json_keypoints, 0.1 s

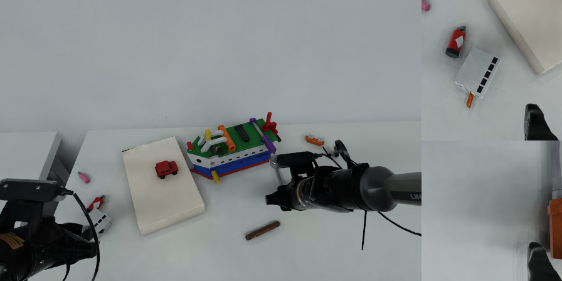R 365 -141 30, 46 3 -89, 11 -99 3, 30. L 223 262 176, 60 -8 -79, -13 -99 0, 25. Camera 37 36 585, 68 1 -73, -1 -100 -3
{"right": {"points": [310.1, -144.1, 136.6, 362.2, -115.9, 29.2, 367.7, -165.5, 30.5]}, "left": {"points": [150.4, 271.9, 271.5, 220.0, 239.7, 176.5, 225.9, 284.1, 176.3]}}

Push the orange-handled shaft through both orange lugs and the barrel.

{"right": {"points": [314.7, -146.4, 131.8, 367.5, -119.1, 24.6, 372.5, -168.4, 26.0]}, "left": {"points": [150.2, 271.8, 271.3, 219.8, 239.0, 176.5, 225.9, 284.7, 176.3]}}
